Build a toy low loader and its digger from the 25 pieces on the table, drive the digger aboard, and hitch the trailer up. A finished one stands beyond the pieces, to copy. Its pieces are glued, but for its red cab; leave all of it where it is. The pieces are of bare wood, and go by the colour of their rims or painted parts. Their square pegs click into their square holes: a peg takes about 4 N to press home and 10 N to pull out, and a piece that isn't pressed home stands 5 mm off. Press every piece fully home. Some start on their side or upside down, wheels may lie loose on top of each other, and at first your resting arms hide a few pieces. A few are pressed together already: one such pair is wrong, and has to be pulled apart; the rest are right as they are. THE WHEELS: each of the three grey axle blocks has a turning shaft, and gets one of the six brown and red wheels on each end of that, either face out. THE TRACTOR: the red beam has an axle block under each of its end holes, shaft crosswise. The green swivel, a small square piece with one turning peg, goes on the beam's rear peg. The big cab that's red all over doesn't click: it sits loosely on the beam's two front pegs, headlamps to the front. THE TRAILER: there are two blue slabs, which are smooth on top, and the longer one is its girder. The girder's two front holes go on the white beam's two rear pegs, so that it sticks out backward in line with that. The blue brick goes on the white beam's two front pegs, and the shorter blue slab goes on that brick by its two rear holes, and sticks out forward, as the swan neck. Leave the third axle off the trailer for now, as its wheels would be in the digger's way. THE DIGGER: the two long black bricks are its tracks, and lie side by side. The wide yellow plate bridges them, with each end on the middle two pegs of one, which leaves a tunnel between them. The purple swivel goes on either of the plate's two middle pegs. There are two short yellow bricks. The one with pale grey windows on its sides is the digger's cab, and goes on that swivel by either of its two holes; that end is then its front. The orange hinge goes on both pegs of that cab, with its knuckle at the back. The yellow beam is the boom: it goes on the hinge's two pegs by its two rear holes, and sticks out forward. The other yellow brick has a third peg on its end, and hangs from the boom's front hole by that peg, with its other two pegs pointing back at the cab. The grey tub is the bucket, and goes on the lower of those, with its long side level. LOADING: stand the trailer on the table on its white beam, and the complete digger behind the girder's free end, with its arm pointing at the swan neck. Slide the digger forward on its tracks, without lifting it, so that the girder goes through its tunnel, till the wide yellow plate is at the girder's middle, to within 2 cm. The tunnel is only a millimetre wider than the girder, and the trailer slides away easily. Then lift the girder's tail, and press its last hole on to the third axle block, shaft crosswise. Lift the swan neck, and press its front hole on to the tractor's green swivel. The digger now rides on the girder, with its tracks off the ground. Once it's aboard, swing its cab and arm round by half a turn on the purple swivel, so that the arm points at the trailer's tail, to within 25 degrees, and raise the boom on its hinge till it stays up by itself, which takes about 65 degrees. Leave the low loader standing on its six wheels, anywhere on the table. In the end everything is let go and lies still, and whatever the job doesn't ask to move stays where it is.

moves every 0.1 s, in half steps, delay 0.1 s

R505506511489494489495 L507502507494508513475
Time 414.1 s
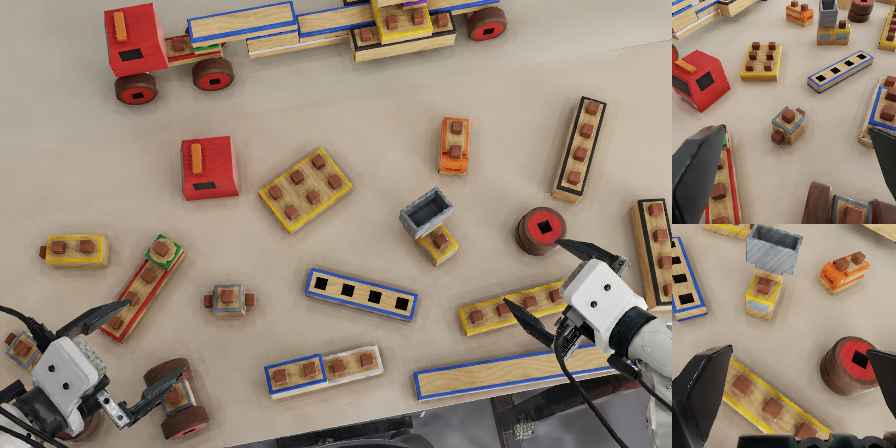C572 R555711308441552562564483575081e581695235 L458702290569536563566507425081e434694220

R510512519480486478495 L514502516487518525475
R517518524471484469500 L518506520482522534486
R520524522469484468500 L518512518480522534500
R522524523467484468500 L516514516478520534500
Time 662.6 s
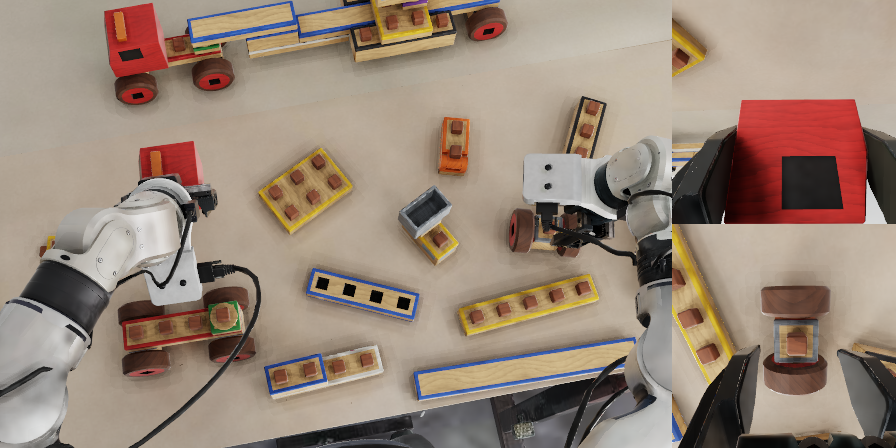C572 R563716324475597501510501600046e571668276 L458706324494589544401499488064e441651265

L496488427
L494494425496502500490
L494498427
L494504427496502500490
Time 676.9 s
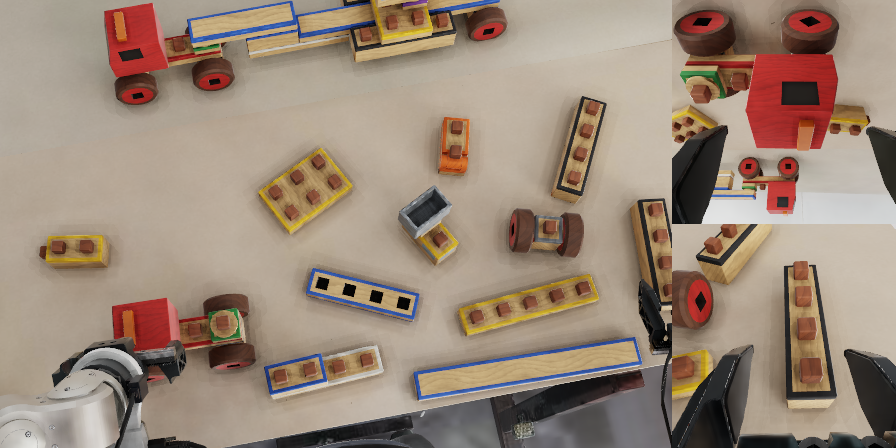C572 R595720308494550586600503505055e586662249 L452701286498592539401503489079e428654231

R515516494
R517518494498502496500
R517522496
R516518500
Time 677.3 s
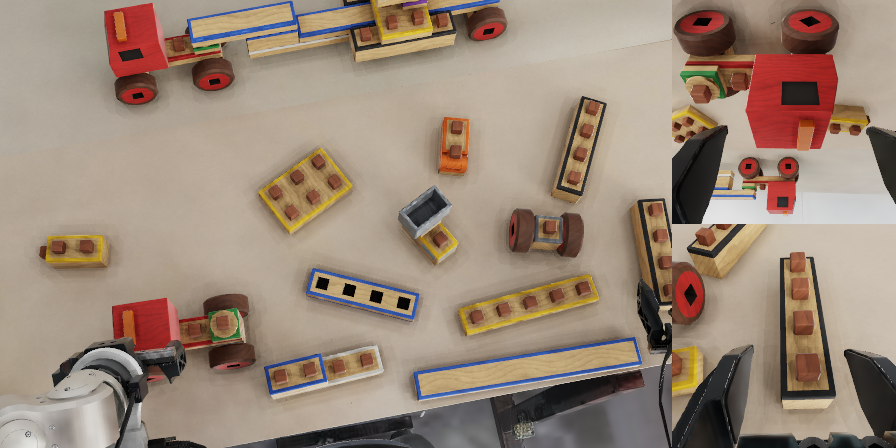C572 R596723308495551586600502504055e587665249 L452701286498592539401503489079e428654231

R514510502502500496500
R513510495
R511506493
R509502493
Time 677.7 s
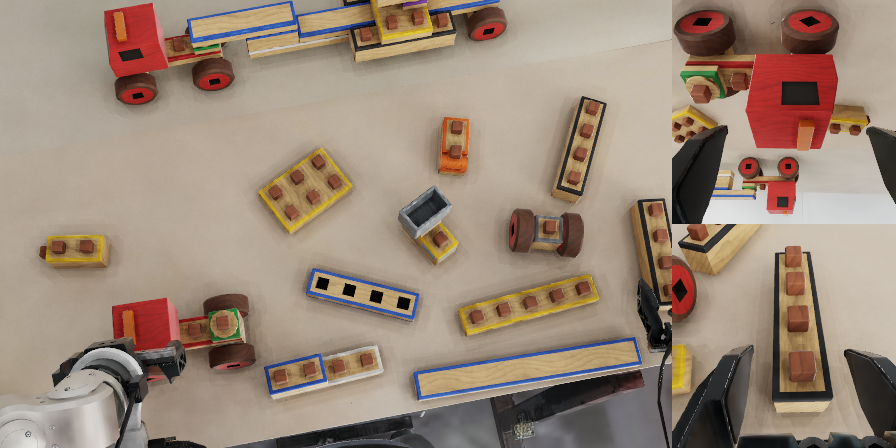C572 R596724309495549587600502505055e587667249 L452701286498592539401503489079e428654231

R509504491
R509506491
R509506491
R509506489
R509506489
R509506489
R509506489
R509506489
R509506489
R507504493
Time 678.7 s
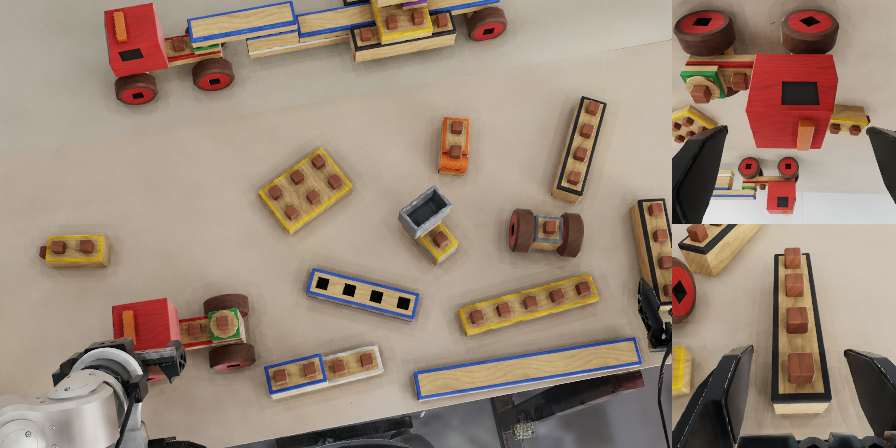C572 R597724308495549587600502504055e587667249 L452701286498592539401503489079e428654231

R507502495
R504502496
R504502496
R502502496
R502502496
R502502496
R502502496
R502502496
R502502496
R502502496
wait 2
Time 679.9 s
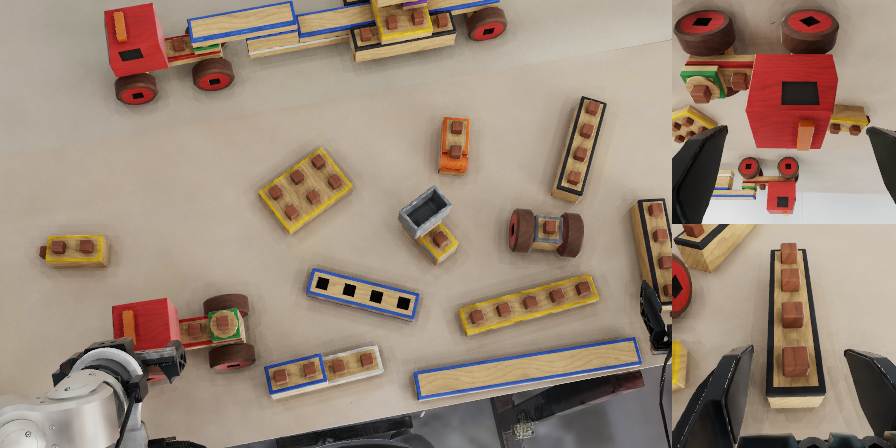C572 R597725308496550587600501504055e587667249 L452701286498592539401503489079e428654231

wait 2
R497498506
R493496511
R492502513
R493506511
R497510512
R494510513
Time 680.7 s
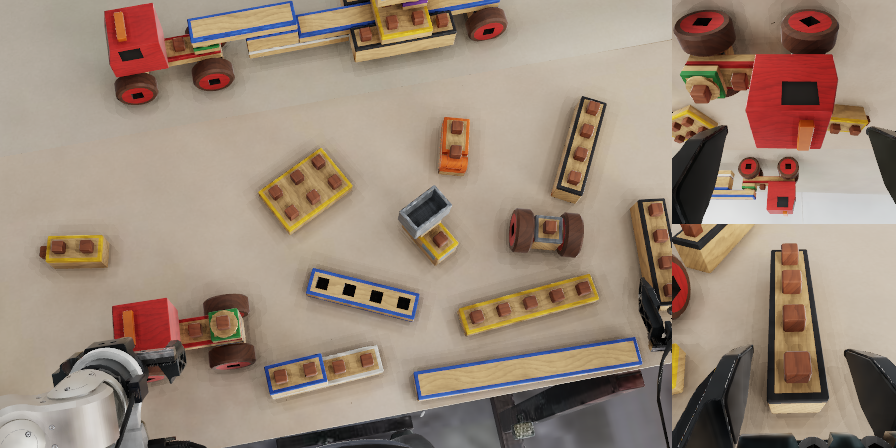C572 R597725309496550586600500504055e587668250 L452701286498592539401503489079e428654231

R494508513
R495506511
R495506509500500500460e503510492
R495502507500500500460e503508492
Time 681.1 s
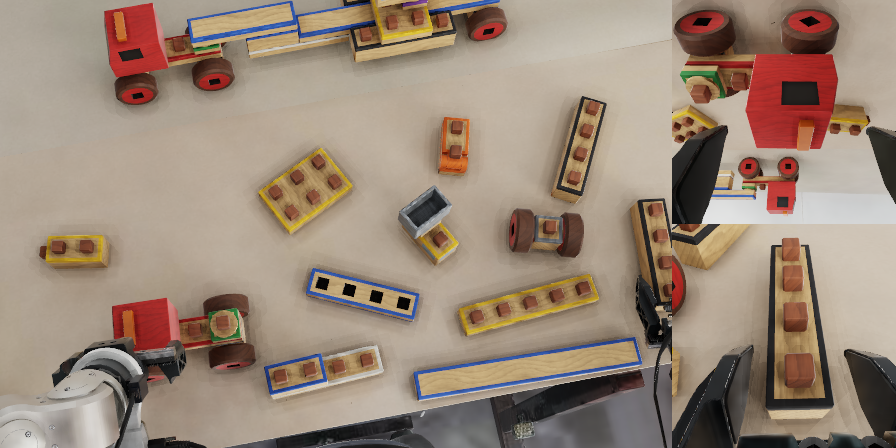C572 R597727310497551586600500504042e587669250 L452701286498592539401503489079e428654231

R493498509502498500460
R492492515504498502469
R495496509504500500469
R495498506502500502470
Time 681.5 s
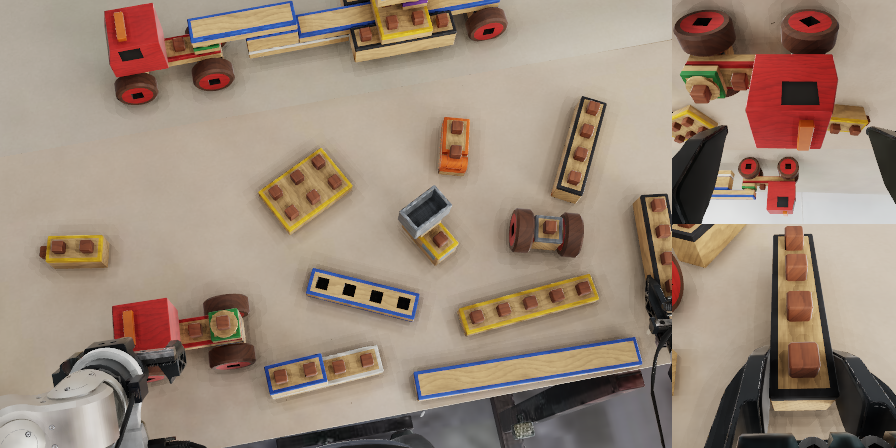C572 R597727310497551586600500504031e587669249 L452701286498592539401503489079e428654231

R495488506
R495480506
R495456506
R495436506
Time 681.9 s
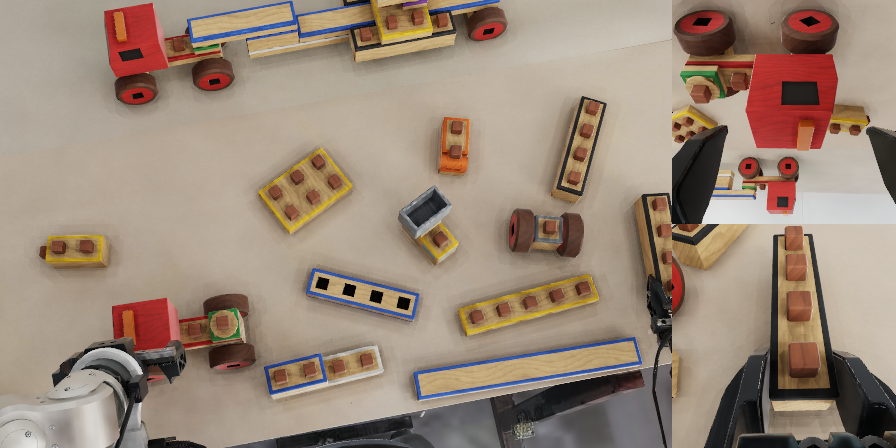C572 R597725310496551586600499505031e587667249 L452701286498592539401503489079e428654231

R493450507
R487480507
R489498507
R495494507
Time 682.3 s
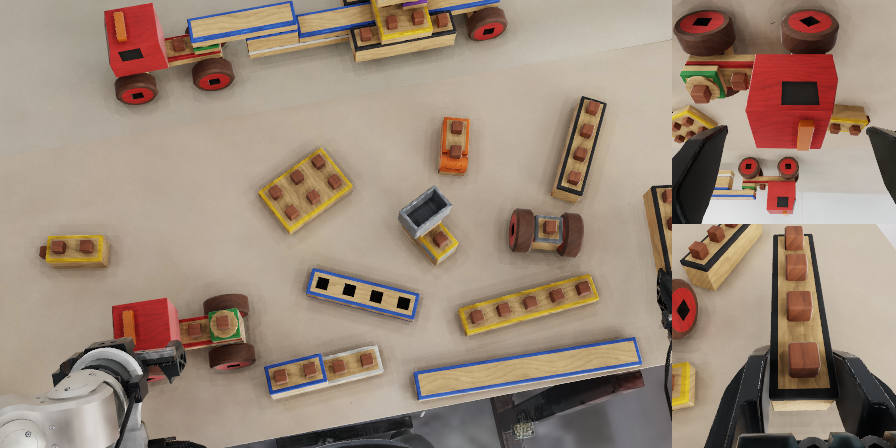C572 R597719310497551586600499504031e587661248 L452701286498592539401503489079e428654231

R495494509
R495494507
R495494509
R495494507
R495494507
R495494507
R495494507
R495494507
R495496507
R495496506
R495496506
R495496506
R495496506
R497496506
R497496506
R497496506
R497496506
R497496506
R497496506
R459470507502492500490
R423444507502484500490
R403444505500478500490
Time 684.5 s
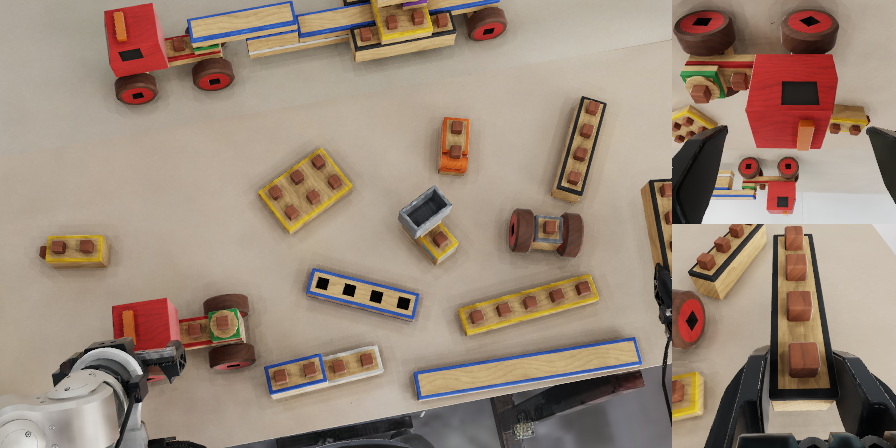C572 R592713312494550587600499507031e586658247 L452701286498592539401503489079e428654231

R403462503498478504490
R409470502496480502490
R439480501498486502490
R437486501498486500490
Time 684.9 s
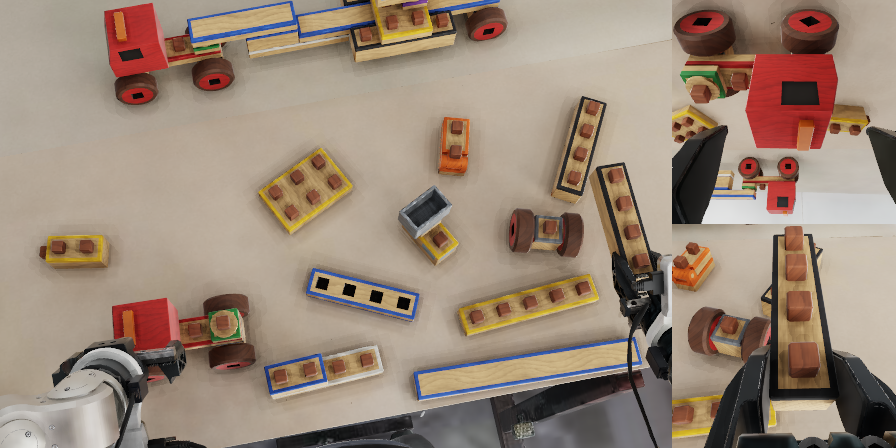C572 R578707312485551585598500518031e584651245 L452701286498592539401503489079e428654231

R427488504498484500490
R409484504500478500490
R435488503500484500490
R437492501500484500490
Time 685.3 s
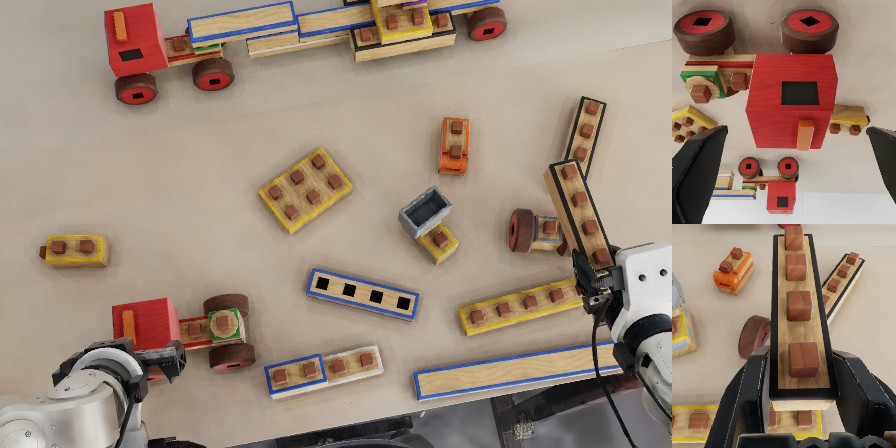C572 R567705313477551583597500526031e584650245 L452701286498592539401503489079e428654231

R425496504500484500490
R409496504500480500490
R431498502500484500490
R434496501500484500490
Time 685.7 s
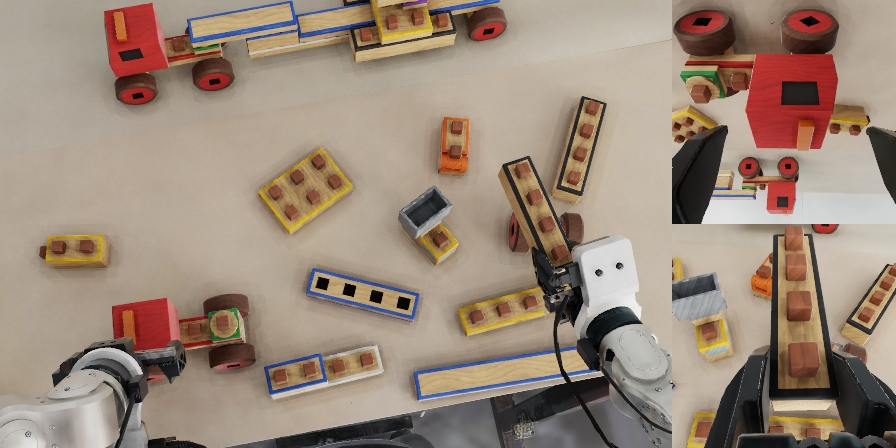C572 R556705314471552580594500534031e584653247 L452701286498592539401503489079e428654231

R423496503500482500490
R405496503500478502490
R434496501502484500490
R436494501502484498490
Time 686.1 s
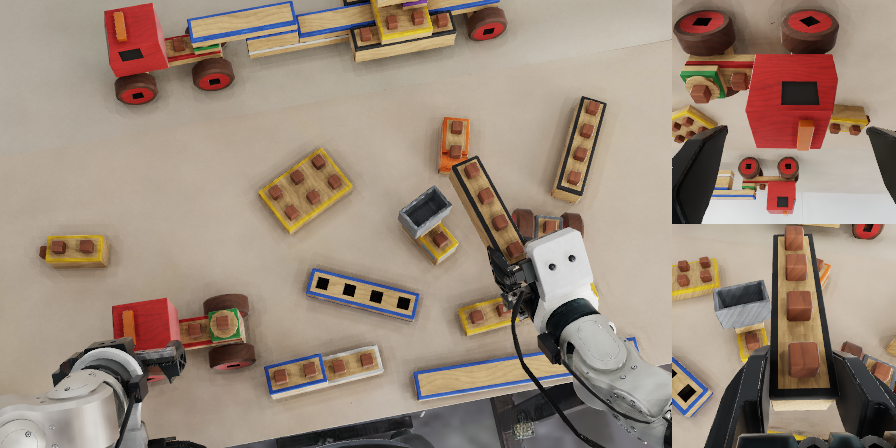C572 R544705314464553577591502542031e585657250 L452701286498592539401503489079e428654231

R425492502502482498490
R405492501502476500490
R438494499502484498490
R440494499502484498490
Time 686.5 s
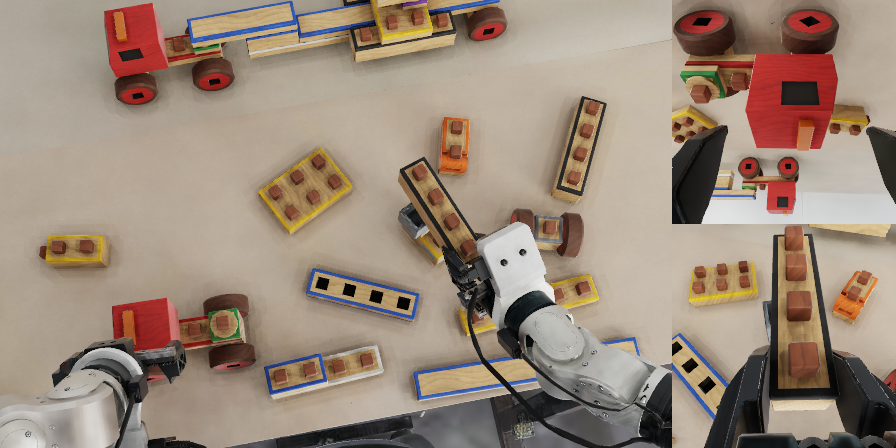C572 R532705315457554573586502550031e585664256 L452701286498592539401503489079e428654231

R427492502502484500490
R407490504502478502490
R443492504502488498490
R445494502502488498490
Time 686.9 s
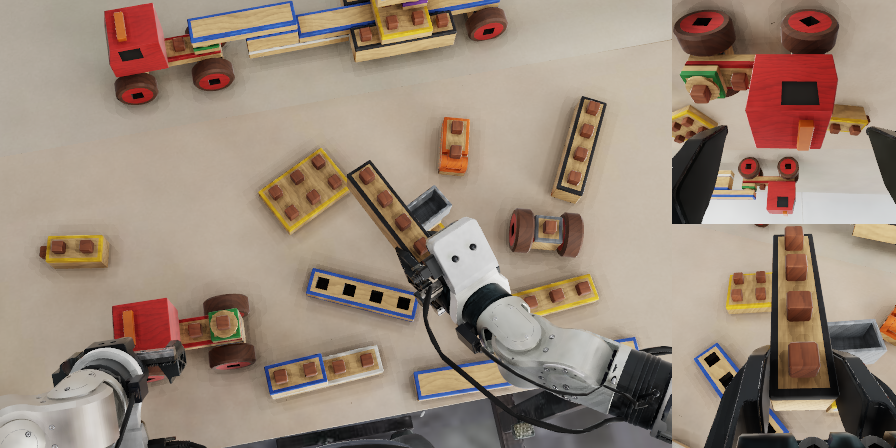C572 R520705315450554568581502558031e581670263 L452701286498592539401503489079e428654231

R431494502502484500490
R409494500502478502490
R443496502502486498490e470530535
R443500502502488498490e466532532
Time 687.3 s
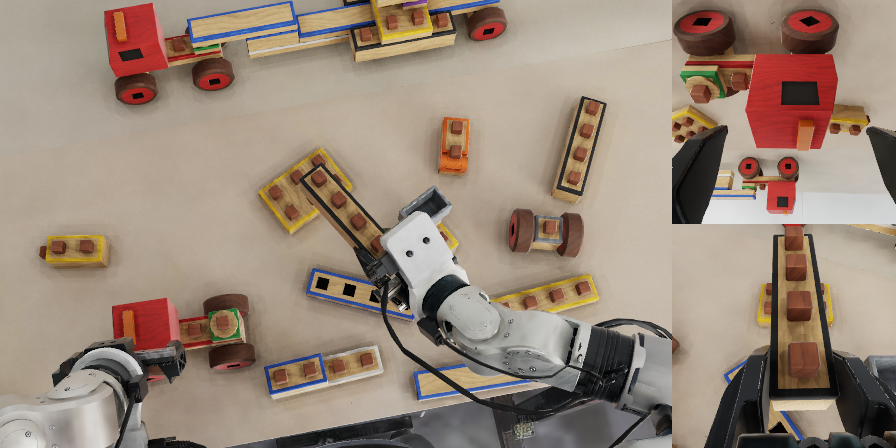C572 R509706315444555562576502565031e576675270 L452701286498592539401503489079e428654231

R431498506504486500490
R413498506506480503490
R445496508506488501490
R447508504506488501490
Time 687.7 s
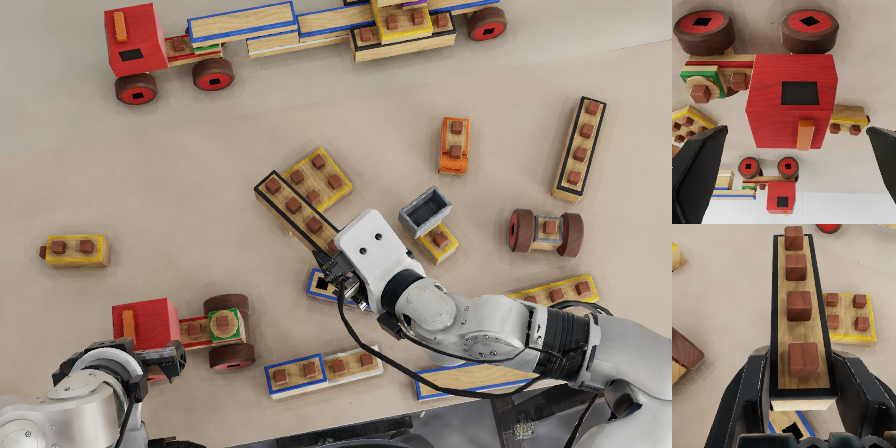C572 R498709316440556557571503571031e568680276 L452701286498592539401503489079e428654231

R435516503506484501490
R419522503506480503490
R447508506506488501490
R451516507506490503490
